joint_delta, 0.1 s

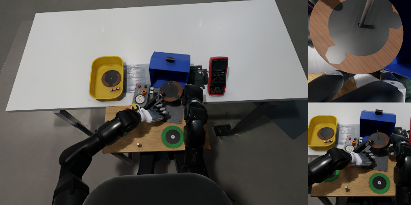R joints -42 11 -15 2 -101 11 55, 532 -115 56, 25 29 -92, 95 -24 18, 0, tips -6 97 165, -6 127 173, -16 96 119, -34 97 119, -51 98 109. L joints -53 25 -50 3 -142 1 53, 515 -33 105, 65 -73 22, 5 -25 -97, 25, tips -14 94 170, -15 145 176, 1 103 121, 22 107 121, 38 109 117. Camera 154 -11 853, 40 3 -91, -2 -100 -5

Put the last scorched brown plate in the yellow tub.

R499500499507500501504500t500500500i500500500 L499499499502499507499497t500500500i500500500
